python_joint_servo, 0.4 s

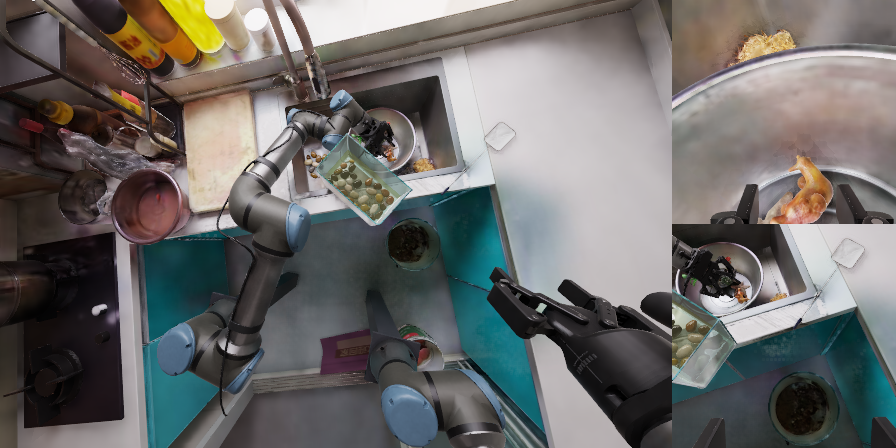R joints -72 -55 -112 -78 83 14, 376 -361 621, 47 0 -88, 3 -100 1, 88. L joints -101 -173 -33 -65 45 112, 796 -173 69, -16 -70 -69, -87 44 -24, 52. Camera 381 -103 945, 6 11 -99, 20 -98 -9
right.servo_j([-1.264, -0.954, -1.953, -1.355, 1.454, 0.243])
right.gripper.move(0.088)
left.servo_j([-1.756, -3.015, -0.572, -1.134, 0.783, 1.947])
left.gripper.move(0.052)

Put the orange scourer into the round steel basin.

left.servo_j([-1.727, -2.870, -0.786, -1.049, 0.723, 1.779])
